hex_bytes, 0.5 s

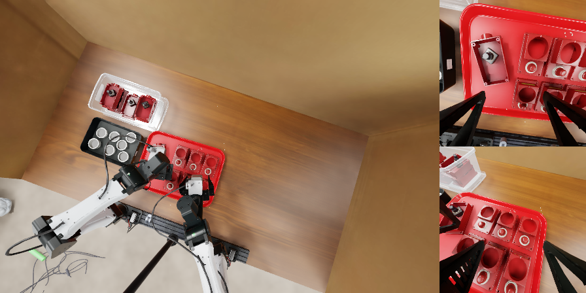R -99 809 -53, -2 66 75, 100 0 3, 92. L -267 831 -3, 4 98 18, 99 -1 -16, 92. Camera 944, 0 99 11, 100 0 0

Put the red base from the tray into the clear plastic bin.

8008008008008008000009536B28C880EB1766E00E
